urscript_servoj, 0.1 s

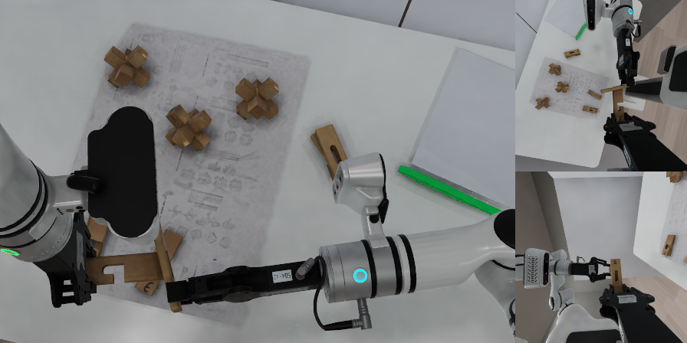R joints 43 108 -118 -46 137 89 -22, 214 74 286, -39 92 -1, 0 -1 -100, 27. L joints -72 -51 -55 -116 -113 90 174, 210 172 297, -8 -3 -100, -93 -35 8, 27. Camera 157 -17 949, 28 7 -96, 26 -97 0
servoj([0.7432, 1.8788, -2.0589, -0.8026, 2.3893, 1.5576, -0.3839]) # right
rq_move(144) # right
servoj([-1.2499, -0.8868, -0.9678, -2.0204, -1.9684, 1.5623, 3.0293]) # left
rq_move(144) # left

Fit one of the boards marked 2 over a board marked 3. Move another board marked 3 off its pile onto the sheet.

servoj([0.7426, 1.8791, -2.0590, -0.8029, 2.3894, 1.5602, -0.3830]) # right
rq_move(254) # right
servoj([-1.2256, -0.8614, -0.9729, -2.0774, -1.9615, 1.5182, 2.9220]) # left
rq_move(255) # left
